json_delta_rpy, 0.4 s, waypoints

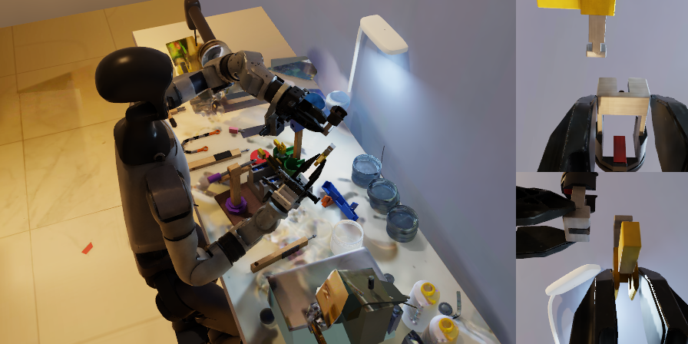R 318 -137 258, 71 14 69, 51 -78 -37, 13. L 333 -102 324, 59 -75 -28, 73 65 -21, 28. Camera -43 -771 1028, 22 63 -75, 94 -33 0

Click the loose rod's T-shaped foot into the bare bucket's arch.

{"right": {"position": {"x": 0.4, "y": 0.9, "z": 2.3}, "rotation": {"roll": 0.5, "pitch": -0.6, "yaw": 0.4}, "grip": 0.00}, "left": {"position": {"x": -5.9, "y": -10.4, "z": -4.8}, "rotation": {"roll": -1.5, "pitch": -2.6, "yaw": -1.8}, "grip": 0.00}}
